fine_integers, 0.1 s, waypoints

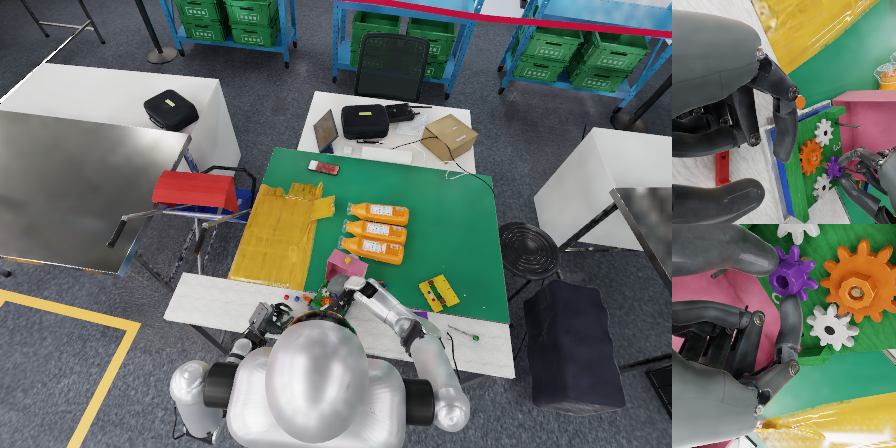R 399 -21 54, 1 3 -100, 41 91 4, 16, tips 21 109 110, 9 127 137, -4 97 79, -24 102 82, -45 98 76. L 294 140 119, 27 -96 -9, -95 -25 -19, 18, tips 5 -108 112, -3 -125 139, -11 -95 78, -31 -98 78, -52 -94 71. Camera -85 -23 1341, 54 2 -84, 8 -100 3
39908,-2121,5355,6526,30661,554,1596,2100,10898,10968,886,12679,13713,-418,9687,7861,-2377,10198,8229,-4516,9846,7570,29420,13979,11874,14030,-12987,14837,1758,462,-10828,11239,-341,-12502,13926,-1137,-9529,7766,-3095,-9831,7824,-5161,-9412,7129

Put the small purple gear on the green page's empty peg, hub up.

39961,-2158,4712,6463,30677,429,0,2074,10858,11042,886,12682,13715,-419,9687,7861,-2378,10201,8221,-4516,9846,7570,29417,13992,11855,14001,-13052,14821,2126,505,-10887,11146,-329,-12436,13893,-1137,-9529,7766,-3095,-9831,7824,-5161,-9412,7129
